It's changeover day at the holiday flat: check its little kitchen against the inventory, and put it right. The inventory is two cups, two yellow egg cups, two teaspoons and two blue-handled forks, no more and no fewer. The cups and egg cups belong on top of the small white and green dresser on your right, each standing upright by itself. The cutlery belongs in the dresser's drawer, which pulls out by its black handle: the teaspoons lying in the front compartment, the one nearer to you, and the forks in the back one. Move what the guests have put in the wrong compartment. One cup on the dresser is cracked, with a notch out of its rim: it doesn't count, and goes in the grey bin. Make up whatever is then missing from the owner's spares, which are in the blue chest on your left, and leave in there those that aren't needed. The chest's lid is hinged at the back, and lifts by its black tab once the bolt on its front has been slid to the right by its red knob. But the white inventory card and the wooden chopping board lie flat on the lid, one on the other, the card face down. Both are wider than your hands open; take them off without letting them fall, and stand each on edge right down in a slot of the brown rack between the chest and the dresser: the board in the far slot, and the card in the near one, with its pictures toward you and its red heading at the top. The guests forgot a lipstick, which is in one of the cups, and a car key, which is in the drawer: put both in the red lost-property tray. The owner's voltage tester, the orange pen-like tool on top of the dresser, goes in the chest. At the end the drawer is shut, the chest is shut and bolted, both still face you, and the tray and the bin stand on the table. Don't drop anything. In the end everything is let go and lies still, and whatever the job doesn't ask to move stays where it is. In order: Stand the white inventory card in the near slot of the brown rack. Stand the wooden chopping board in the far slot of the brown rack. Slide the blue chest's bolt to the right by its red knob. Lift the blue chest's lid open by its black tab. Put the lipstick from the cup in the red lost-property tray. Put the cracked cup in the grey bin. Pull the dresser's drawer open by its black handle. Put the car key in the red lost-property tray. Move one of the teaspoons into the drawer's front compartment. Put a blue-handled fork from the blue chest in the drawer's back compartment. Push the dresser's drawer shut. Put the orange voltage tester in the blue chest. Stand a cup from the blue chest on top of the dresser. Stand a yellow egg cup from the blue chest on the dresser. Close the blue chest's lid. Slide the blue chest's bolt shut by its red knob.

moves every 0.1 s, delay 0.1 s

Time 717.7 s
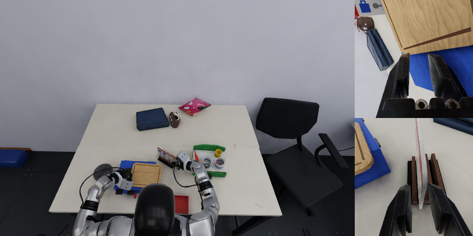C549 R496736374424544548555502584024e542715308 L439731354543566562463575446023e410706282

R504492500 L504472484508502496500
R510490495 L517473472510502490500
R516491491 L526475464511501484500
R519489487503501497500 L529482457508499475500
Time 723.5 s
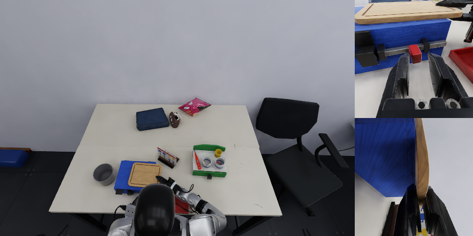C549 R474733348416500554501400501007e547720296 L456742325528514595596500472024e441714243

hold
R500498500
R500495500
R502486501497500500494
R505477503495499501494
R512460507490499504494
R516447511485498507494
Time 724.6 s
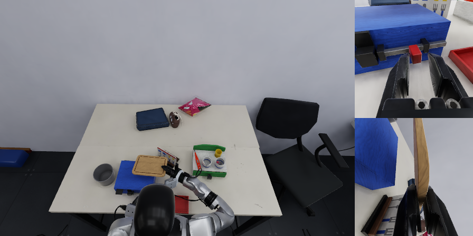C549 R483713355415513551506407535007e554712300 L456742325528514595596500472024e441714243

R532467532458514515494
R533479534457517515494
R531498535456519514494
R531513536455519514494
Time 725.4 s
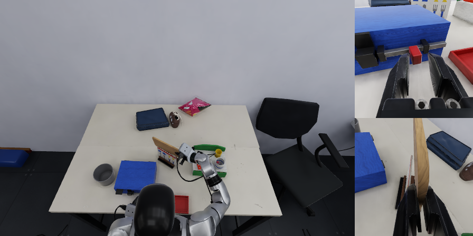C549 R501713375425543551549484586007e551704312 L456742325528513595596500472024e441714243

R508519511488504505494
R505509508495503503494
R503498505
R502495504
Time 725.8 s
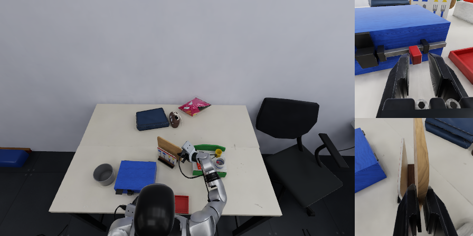C549 R503722378426548547554502584007e548704314 L456742325528513595596500472024e441714243

R501493503
R501493504
R501492504
R501493503
R501494503
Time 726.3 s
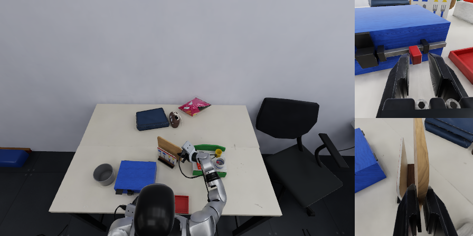C549 R504722378426547547554502584007e548704315 L456742325528513595596500472024e441714243

R501496502
R500497501
hold
hold
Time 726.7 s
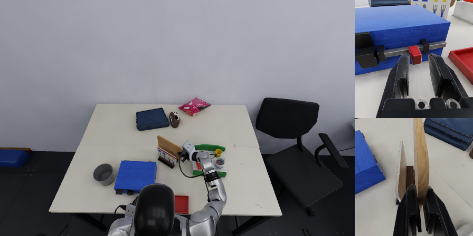C549 R504721379425546548555501584007e548704315 L456742325528513595596500472024e441713242

hold
R500502499 L499500499
R500504499 L497500497
R499505498 L492498490
R499507498501500500494 L488496485
R499508498 L475490485499495501500
R499508499 L465484488497492503500
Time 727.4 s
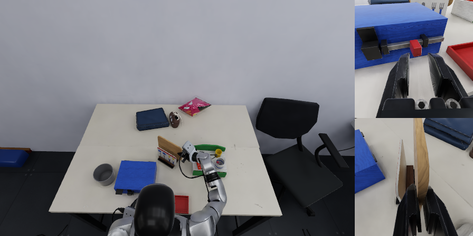C549 R504722379425546548555501584007e548705314 L454742320528515595596499471024e440711241

R499511499 L449485496503488501477
R499515499 L438491505509486499477
R500518499 L441503511514486497490
R499518499 L449511512515487497500
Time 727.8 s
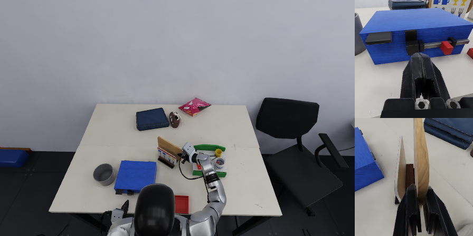C549 R504724379425545549555500584007e548706313 L441738319519513597598500481000e437707239

R500518499 L467511517510491498500
R499517499 L480508519504494500500
R500514499 L491499518500497501500
R500511498 L494494517499497501500
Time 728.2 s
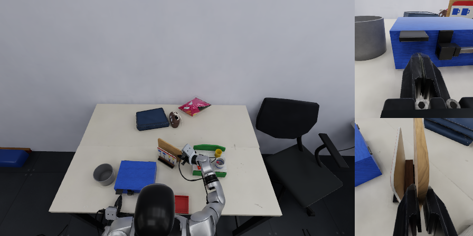C549 R503729379425545549555500584007e547708313 L429741326509499600600498491000e436717248

R500509498 L496480512502498501500
R499507498 L497469508505499501500
R499506498 L497455509510499501500
R499505498 L497442513515499500500
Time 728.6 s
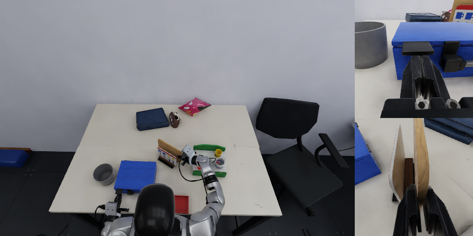C549 R504730379425545549554500584007e546708313 L429737330508499600600498492000e434716248

R499505498 L497435522517499500500
R499506498 L497434527517499500500
R499504498 L497438536514499500500
R500502499 L498441541512499500500
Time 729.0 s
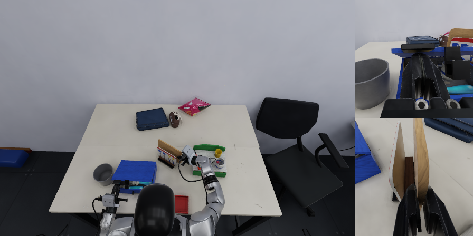C549 R503731379425546549555500584007e546708313 L429716338508481598600499491000e430715251

L497451548507498500500
L497458551503498500500
L497468554
L496476555501498500500
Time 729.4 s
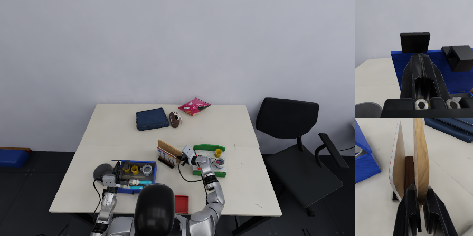C549 R503731379425546548555500584007e546708313 L431699355509473596600500490000e422718267

L494489550500497500500
L493497545499497500500
L493500533
L494500525
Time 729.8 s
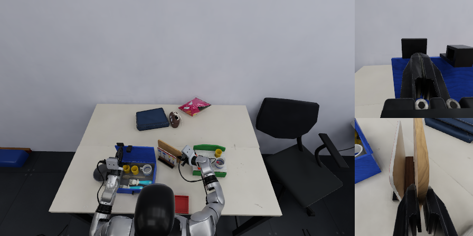C549 R503731379425546548554500584007e546708313 L431695371509472596600498490000e420719283

L495499515
L496496510
L496494505
L496491503503499500500
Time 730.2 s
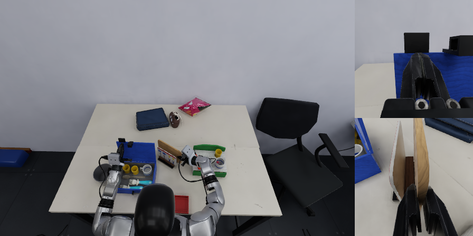C549 R503731379425546548554500584007e546708313 L431697377508475596600499492000e421719289

L496491502503499500500
L496490502503499500500
L496489502503498500500
L496489501503498500500
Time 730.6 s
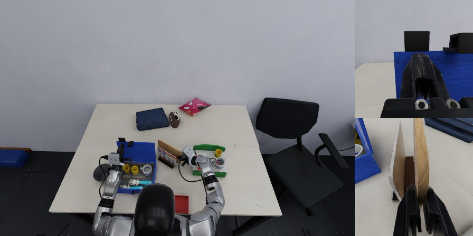C549 R503731379425546548554500584007e546708313 L431697378508475596600498491000e422719289

L496492501503499500500
L497494500
L498496500
L499497500
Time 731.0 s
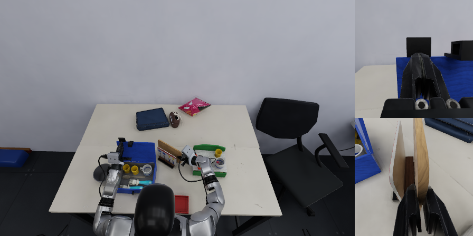C549 R503731379425546548554500584007e546708313 L430696378507473596600499492000e422719290

hold
hold
hold
hold
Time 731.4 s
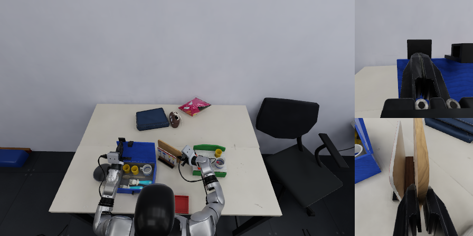C549 R503731379425546548554500584007e546708313 L430695378507472596600499493000e422719290

R500501500499500500519
R500501500499500500519
R500500500500500500514
R498498500
R498498500
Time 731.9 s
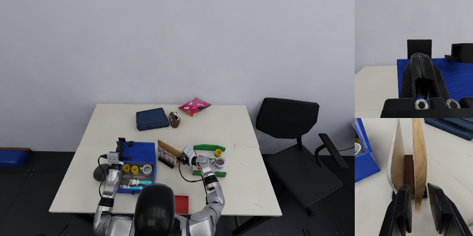C549 R504732379426546548555501583025e546708313 L430695378507472596600499493000e422719290

R498498500
hold
R501498499
R504497497
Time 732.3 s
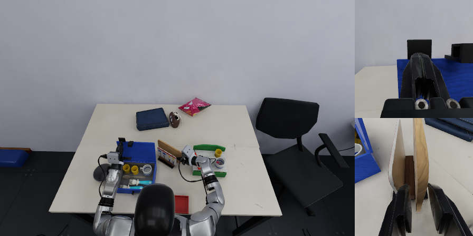C549 R504731379426546548555501584025e546708313 L430695378507472596600499492000e422719290

R510493494
R516491491
R522486487502498497500
R525484484505495494500
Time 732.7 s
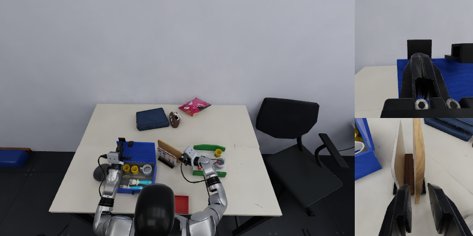C549 R508729376426547549554499584025e550708310 L430695378507472596600499492000e422719290

R527482484512490487514
R527482484517487483514
R529483485523482476508
R530485486526479472500
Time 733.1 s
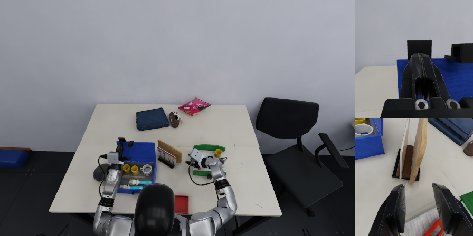C549 R517724370428552546541479589038e558703305 L430695378507472596600499492000e422719290

R531485487529478469500
R531486486529477468500
R530486486529477467500
R530486486529477467500
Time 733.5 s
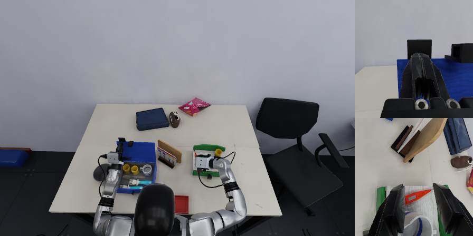C549 R528719365438563547501441581039e564697299 L430695378507472596600499492000e422719290

R526491485526478466500
R522493485525478465500
R516499484522480462500
R513503484519482460500
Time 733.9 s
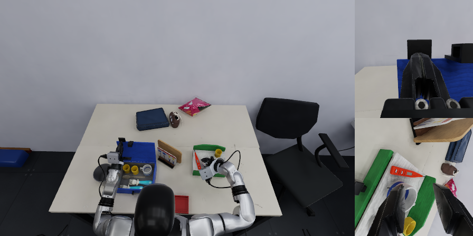C549 R537717359453572552453430554039e568690293 L430695378507472596600499492000e422719290

R511507486517486457500
R512509489516489456500
R516510494516494455500
R520510497516498454500
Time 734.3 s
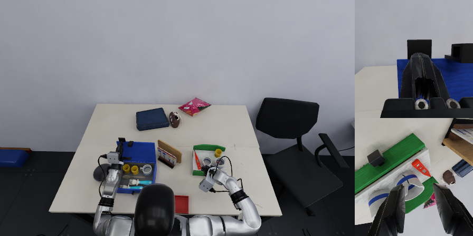C549 R539722353481579558414458529039e570687288 L430695378507472596600499492000e422719290

R524505501517500454500
R527502502518501455500
R530493508520500458500
R531488511521498462500
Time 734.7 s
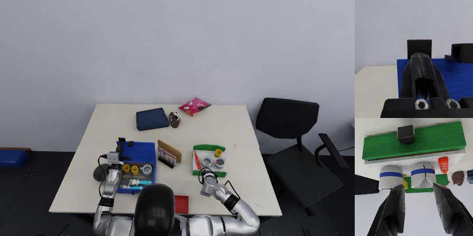C549 R546724353518566573402503521039e569689288 L430695378507472596600499492000e422719290

R528487513518497470500
R523488513514497476500
R518492512509499485500
R513498509505500491500
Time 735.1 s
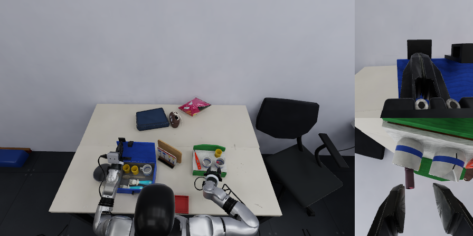C549 R553720356532543585407530520039e569691287 L430695378507472596600499492000e422719290

R509500505502501496500
R507500502501501497500
R506500500
R506500500
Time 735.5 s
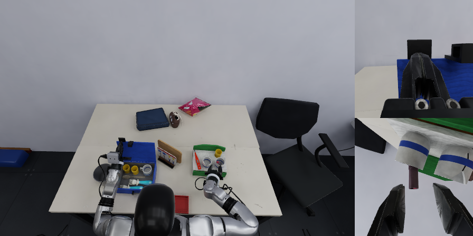C549 R554719359534537587409535521039e569692287 L430695378507472596600499492000e422719290

R506501499
R506501499
R504500500
R503499501
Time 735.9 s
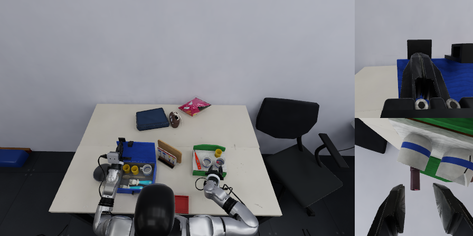C549 R555720358535537586409536521039e569692286 L430695378507472596600499492000e422719290

hold
hold
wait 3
R501500501497501501500
R501500503493501502500
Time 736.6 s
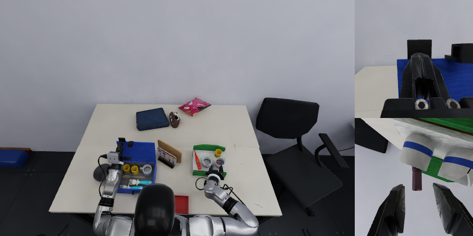C549 R556719359535536586409536522039e569691287 L430695378507472596600499492000e422719290

R503502508485502503500
R506505511480502504500
R507510511482502504500
R507517508486501503500
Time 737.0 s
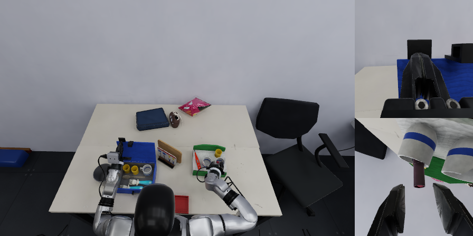C549 R557718363535548580409536518039e568689292 L430695378507472596600499492000e422719290

R505515505492501502500
R503510503496500501500
R500505501
R499501502
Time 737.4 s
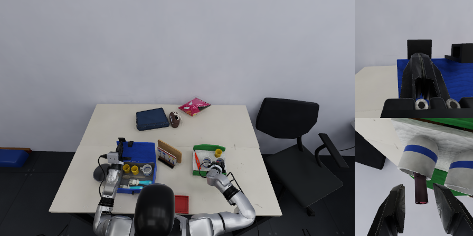C549 R559722365535556575408536516039e568690295 L430695378507472596600499493000e422719290

R498501501499500500467
R498500501500500500467
R498501500500500500481
R498501500500500501493
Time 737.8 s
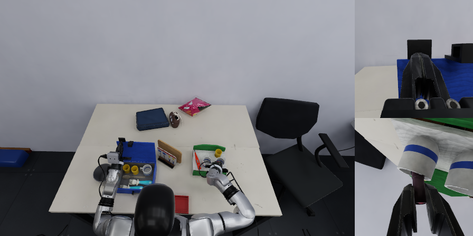C549 R559722365535556575408536516015e567690295 L430695378507472596600499493000e422719290

R499500500500500500493
R499500500500500500493
hold
hold
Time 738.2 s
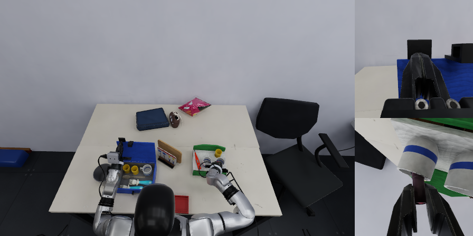C549 R559722365536556575408536516015e567690295 L430695378507472596600499493000e422719290

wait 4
R500498500
R500497500
R500492500
R502486500
R502475500
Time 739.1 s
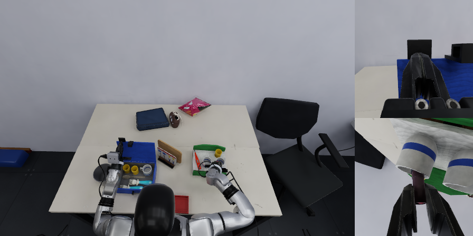C549 R558720365535556575408536516015e567689296 L430695378507472596600499493000e422719290

R502467500
R499461498499500502490
R497459495497500504490
R486470487493501512490
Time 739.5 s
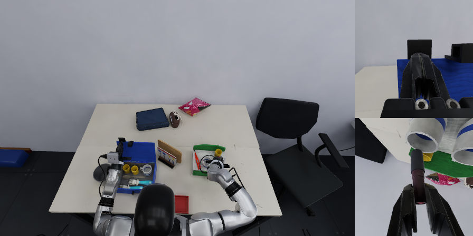C549 R558708366534555576408536515015e568683296 L430695378507472596600499493000e422719290

R477482480489502519490
R463501470482503528490
R456510463478504534490
R452518458472505537490
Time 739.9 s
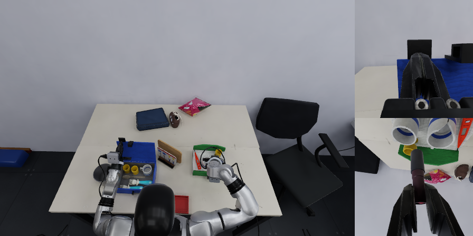C549 R548701359520571567402515514015e567677297 L430695378507472596600499493000e422719290

R452519456468505537490e500489495
R456517456465506536490e499490498
R459518455461507534490
R461517458459510532490
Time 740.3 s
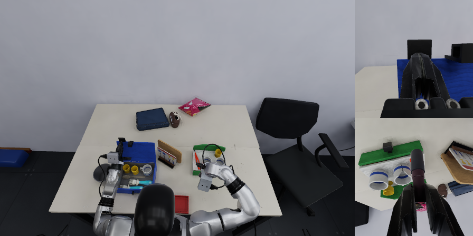C549 R532707344489592537404480520015e567675297 L430695378507472596600499493000e422719290

R464514461459512529490
R468513464458515525490
R470513466457517523490e499506504
R472519471458520522490e500507502
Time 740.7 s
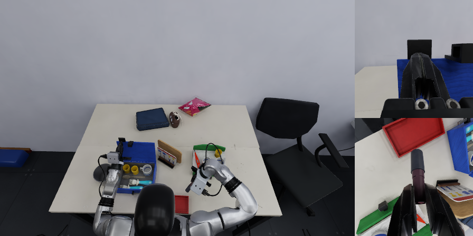C549 R520712331460591495418466546015e567678299 L430695378507472596600499493000e422719290

R474525474459523521490
R476537478462527520490
R476544482465529519490
R481551488471528515490
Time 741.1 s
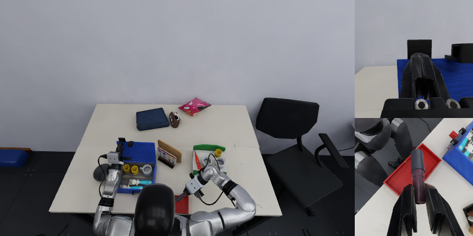C549 R511722321434569471444479580015e567684298 L430695378507472596600499493000e422719290

R485555493476526512490
R491551496484519508490
R495546498490512504490
R500533499495506501490
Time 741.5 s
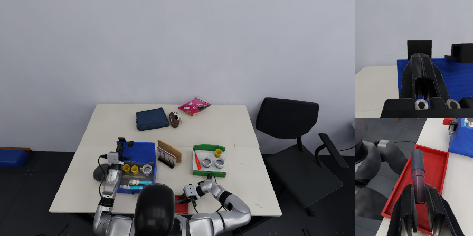C549 R505741319417551476471498596015e565696296 L430695378507472596600499493000e422719290

R502525499498503500490
R502515498
R501508498
R501504497
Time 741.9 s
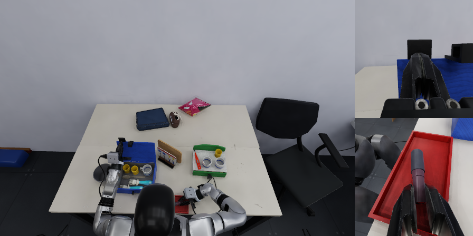C549 R505748319416550478474499597015e563702296 L430695378507472596600499493000e422719290

R500502496
R499501496498500501514
R499501496498500501512
R499501497498500501508
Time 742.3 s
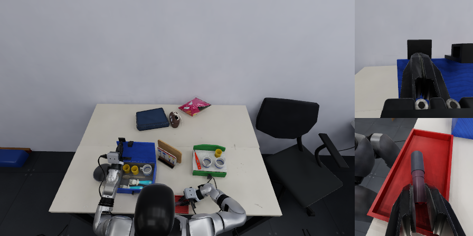C549 R505749319416550478474499597021e563702296 L430695378507472596600499493000e422719290

R499500498
hold
hold
hold
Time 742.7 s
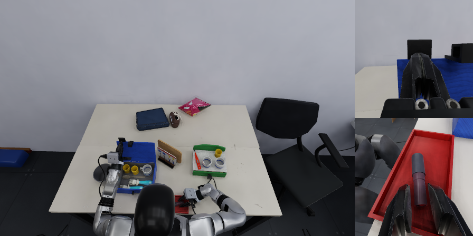C549 R505749319416550478475500597025e563702296 L430695378507472596600499493000e422719290

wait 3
R502498500 L500501496
R504496501 L499502493
R509490502501501500500 L496504488
R513485505502502500500 L493504484
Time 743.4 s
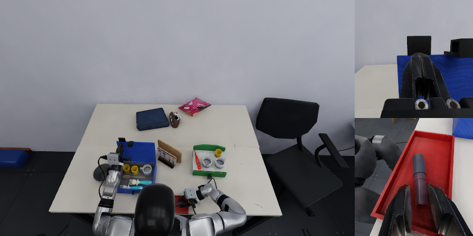C549 R506748318416549478475501597025e563701295 L429696377507473596600499493000e422719288

R517480507506508502500 L483508479
R518478508509514504500 L474510475
R519478510514523506537 L460512473
R517478514518529509537 L450514472
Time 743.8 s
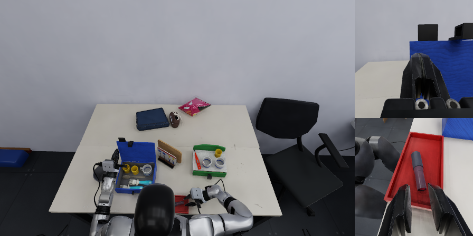C549 R513743319414550491487495599032e567695290 L423701369507473596600499492000e421720281

R518480517519534510523 L451513472
R520482520519537511505 L454511472
R525486524514539511500 L467507479
R528488527510540512500 L476504485
